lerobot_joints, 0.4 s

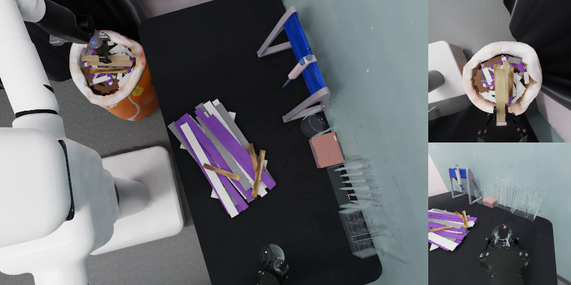R joints -6 56 -6 -84 47 -5 34, 488 -333 139, 78 57 -26, 59 -81 0, 39. L joints -64 101 132 -88 114 -13 14, 58 580 -53, 2 0 -100, 25 97 1, 23. Camera 347 -67 1154, 4 16 -99, 97 -24 0
{"right_j1.pos": -6.4, "right_j2.pos": 55.8, "right_j3.pos": -5.9, "right_j4.pos": -84.2, "right_j5.pos": 47.3, "right_j6.pos": -4.5, "right_j7.pos": 34.5, "right_grip.pos": 57, "left_j1.pos": -64.4, "left_j2.pos": 101.0, "left_j3.pos": 132.2, "left_j4.pos": -88.0, "left_j5.pos": 113.7, "left_j6.pos": -12.6, "left_j7.pos": 13.9, "left_grip.pos": 34}

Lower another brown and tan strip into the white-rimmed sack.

{"right_j1.pos": -6.4, "right_j2.pos": 55.8, "right_j3.pos": -5.9, "right_j4.pos": -84.2, "right_j5.pos": 47.3, "right_j6.pos": -4.5, "right_j7.pos": 34.5, "right_grip.pos": 0, "left_j1.pos": -51.5, "left_j2.pos": 83.5, "left_j3.pos": 137.9, "left_j4.pos": -71.5, "left_j5.pos": 98.7, "left_j6.pos": 3.2, "left_j7.pos": 13.5, "left_grip.pos": 30}
